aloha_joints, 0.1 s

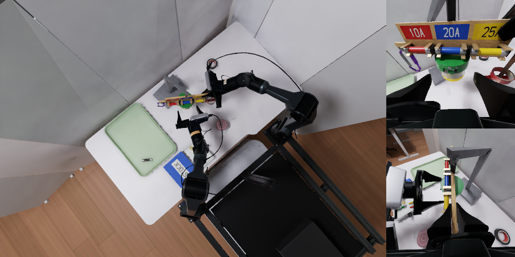R joints 14 92 -67 49 40 -74, 379 -97 232, 39 63 -67, 85 -53 -1, 8. L joints -49 111 -49 -39 -46 28, 384 3 162, 88 -36 -30, -41 -91 -10, 94. Camera 179 144 1284, 10 -9 -99, -65 -76 0
[-0.854, 1.937, -0.855, -0.678, -0.797, 0.483, 0.94, 0.238, 1.613, -1.169, 0.852, 0.694, -1.284, 0.08]

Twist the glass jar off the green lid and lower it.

[-0.826, 1.998, -0.940, -0.647, -0.766, 0.463, 0.95, 0.238, 1.613, -1.169, 0.852, 0.694, -1.284, 0.00]
